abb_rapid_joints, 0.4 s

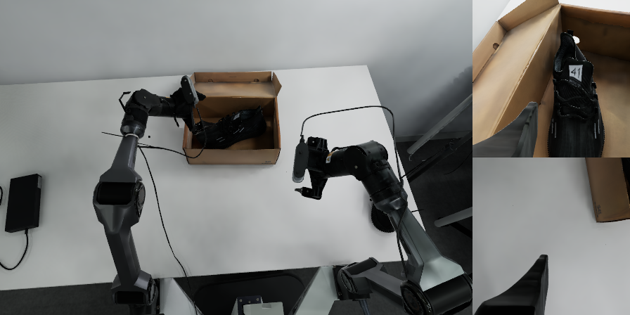R joints 18 70 -71 16 71 -64, 261 -160 257, 29 31 -91, 95 -24 22, 100. L joints -8 122 -113 -53 66 88, 503 95 203, 27 -74 -61, -96 -27 -10, 99. Camera -28 33 963, 43 -3 -90, -7 -100 0
T_ROB_R: MoveAbsJ [17.6,70.3,-71.1,15.6,71.2,-63.7], vmax, fine, tool0;
T_ROB_R: g_MoveTo 100.2;
T_ROB_L: MoveAbsJ [-7.7,122.0,-113.4,-53.0,66.1,87.7], vmax, fine, tool0;
T_ROB_L: g_MoveTo 99.3;

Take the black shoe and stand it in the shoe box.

T_ROB_R: g_MoveTo 100.4;
T_ROB_L: MoveAbsJ [-7.6,121.7,-113.3,-52.1,66.2,86.9], vmax, fine, tool0;
T_ROB_L: g_MoveTo 100.4;
